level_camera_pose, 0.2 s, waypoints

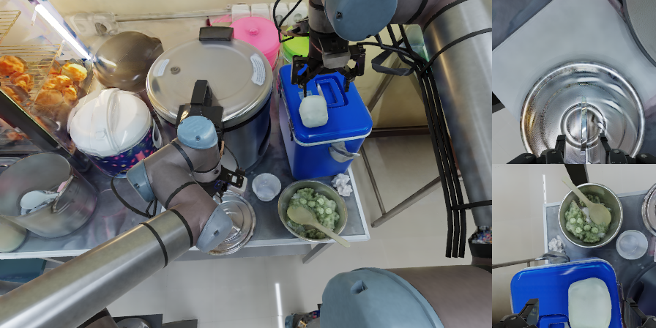R 183 450 451, 19 98 -3, -98 19 2, 87. L -99 722 272, 1 99 -14, 64 10 76, 36. Camera 874, -1 87 49, 100 1 0
R546613363519598497402519502087 L475680318501599486564510576036

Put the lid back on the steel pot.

R546612363519598498402519502088 L478682318501599487565509575036
